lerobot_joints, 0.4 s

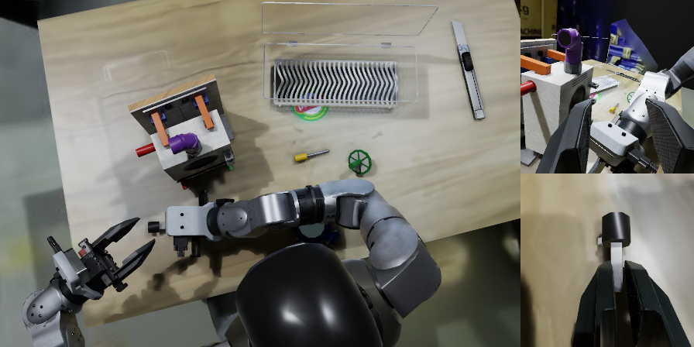R joints -42 -11 56 -9 39 49 -11, 227 134 11, 35 73 -59, 91 -42 2, 7. L joints 5 82 -8 -3 -86 -14 -76, 213 157 189, 22 -97 8, -96 -20 18, 38. Camera 100 19 931, 15 -8 -99, -46 -89 0
{"right_j1.pos": -42.0, "right_j2.pos": -10.6, "right_j3.pos": 55.9, "right_j4.pos": -8.9, "right_j5.pos": 39.0, "right_j6.pos": 49.2, "right_j7.pos": -11.2, "right_grip.pos": 9, "left_j1.pos": 4.8, "left_j2.pos": 81.7, "left_j3.pos": -8.0, "left_j4.pos": -3.5, "left_j5.pos": -86.1, "left_j6.pos": -13.5, "left_j7.pos": -76.5, "left_grip.pos": 46}

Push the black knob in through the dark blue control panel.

{"right_j1.pos": -41.2, "right_j2.pos": -14.0, "right_j3.pos": 53.7, "right_j4.pos": -19.1, "right_j5.pos": 42.1, "right_j6.pos": 52.1, "right_j7.pos": -11.7, "right_grip.pos": 0, "left_j1.pos": 4.8, "left_j2.pos": 81.7, "left_j3.pos": -8.0, "left_j4.pos": -3.5, "left_j5.pos": -86.1, "left_j6.pos": -13.5, "left_j7.pos": -76.5, "left_grip.pos": 46}
